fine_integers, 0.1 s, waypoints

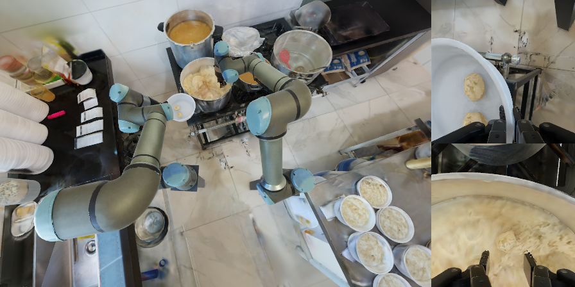R 644 107 70, 10 1 -99, -91 -40 -10, 44. L 358 405 158, 20 -36 -91, -40 82 -41, 9. Camera -70 92 971, 29 3 -96, 4 -100 -2
64404,10740,6955,-25698,16839,-1250,4385,35805,40519,15804,-6806,28886,-6211,855

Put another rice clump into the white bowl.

64657,10493,5607,-25739,16835,-1257,4393,35794,40468,15903,-6748,28845,-6209,767
